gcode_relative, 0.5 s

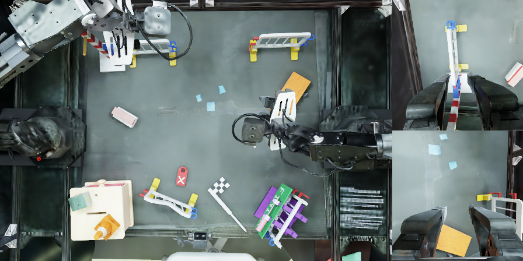R 90 -167 146, 47 34 -81, 87 -1 50, 31. L 241 150 242, 16 -17 -97, -99 -2 -16, 21. Camera 8 -8 853, 2 3 -100, 0 -100 -3

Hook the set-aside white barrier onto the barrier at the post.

T1 G91 G1 X60.2 Y-30.8 Z6.9 A-10.5 B5.7 C-5.9 S32.4
T2 G91 G1 X1.4 Y-0.4 Z-0.1 A0.2 B0.1 C0.0 S21.9
